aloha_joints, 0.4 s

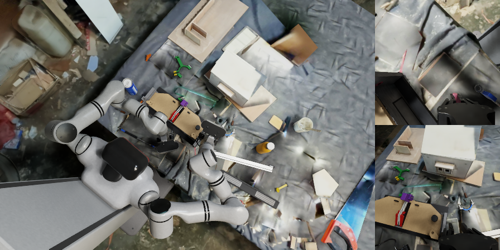R joints 49 67 -102 -118 -106 -96 232, 357 -184 180, 37 14 -92, 24 -97 -5, 26. L joints -72 -111 131 83 112 88 -135, 222 -28 13, -9 -12 -99, -78 63 0, 10. Camera 179 -200 1321, 14 11 -98, 63 -78 0
[-1.254, -1.942, 2.290, 1.442, 1.961, 1.529, -2.354, 0.16, 0.849, 1.164, -1.784, -2.064, -1.851, -1.683, 4.058, 0.41]

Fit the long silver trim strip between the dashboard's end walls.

[-1.283, -1.920, 2.251, 1.474, 1.932, 1.571, -2.390, 0.00, 0.709, 1.060, -1.651, -2.028, -1.707, -1.657, 3.830, 0.42]
